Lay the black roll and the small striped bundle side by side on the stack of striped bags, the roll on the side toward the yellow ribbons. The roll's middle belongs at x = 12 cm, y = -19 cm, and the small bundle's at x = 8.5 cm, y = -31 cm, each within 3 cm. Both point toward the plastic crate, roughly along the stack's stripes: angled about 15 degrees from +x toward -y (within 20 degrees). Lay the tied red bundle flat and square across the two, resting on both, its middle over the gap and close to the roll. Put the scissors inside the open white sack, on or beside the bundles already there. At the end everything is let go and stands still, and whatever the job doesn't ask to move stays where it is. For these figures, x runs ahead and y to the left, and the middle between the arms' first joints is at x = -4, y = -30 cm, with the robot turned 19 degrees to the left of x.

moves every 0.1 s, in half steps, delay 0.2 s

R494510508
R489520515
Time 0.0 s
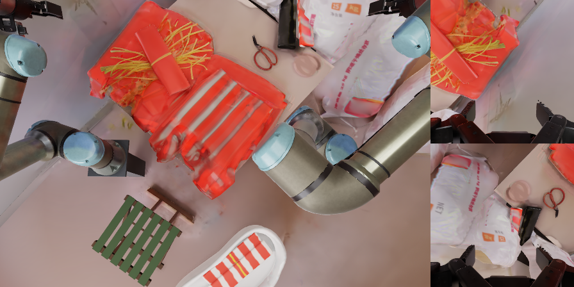C577 R627665392500587549400501499087 L372669391499589546400499501087

R475548537497502501500
R464568554496504500500
R449594574493504501500
R446602581493504501500
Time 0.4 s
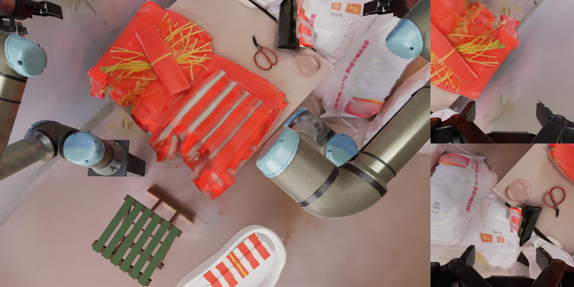C577 R624671396501587549400501500087 L372669391499589546400499501087

R441610586493504501500
R441610586494504499500
R440610585494504499500
R441610586493504501500
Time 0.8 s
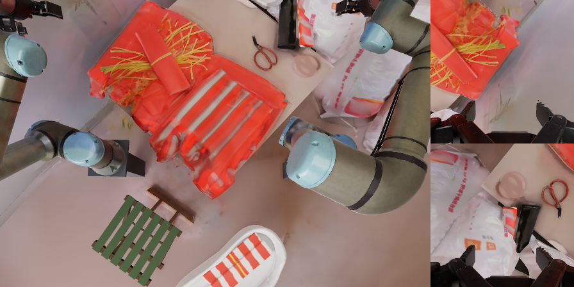C577 R614689411502589545400500503087 L372669391499589546400499501087

R441610586493504501500
R442610584493504501500
R441608586493504501500
R441608588493504501500
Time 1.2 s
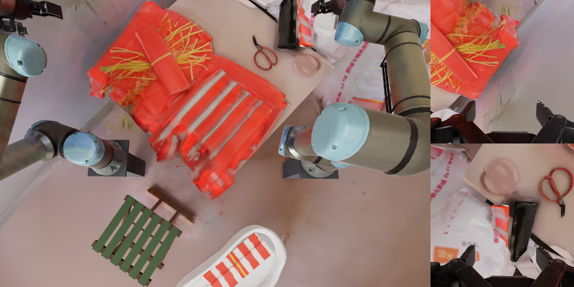C577 R603710426502591541400500505087 L372669391499589546400499501087

R441608588493504501500
R441610586494504499500
R454612578
R463612571496502500500
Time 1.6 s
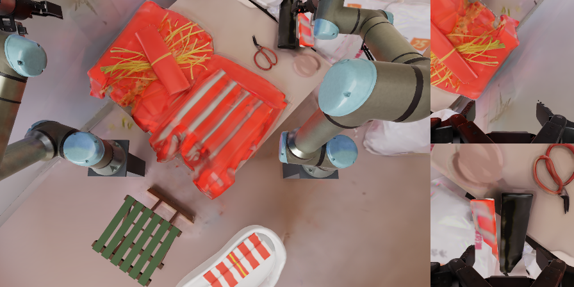C577 R592730442503593536400500508087 L372669391499589546400499501087

R480606557
R489600550
R497574532
R499552522
